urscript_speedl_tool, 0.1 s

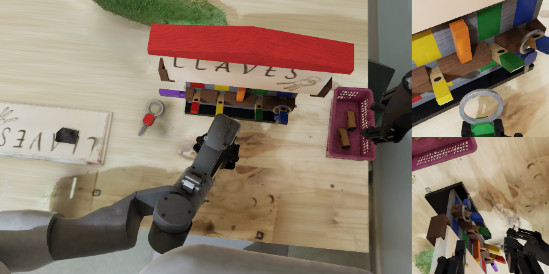R 260 554 183, -21 97 10, -44 0 -90, 40. L 42 737 208, 39 59 71, 87 1 -49, 22. Camera 841, 0 96 27, 100 0 0

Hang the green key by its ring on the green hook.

speedl(in_tool([0.000, 0.000, 0.000, 0.00, 0.00, 0.00]), a=5) # right
rq_move(114) # right
speedl(in_tool([0.017, 0.043, 0.037, 0.11, -0.17, -0.03]), a=5) # left
rq_move(216) # left
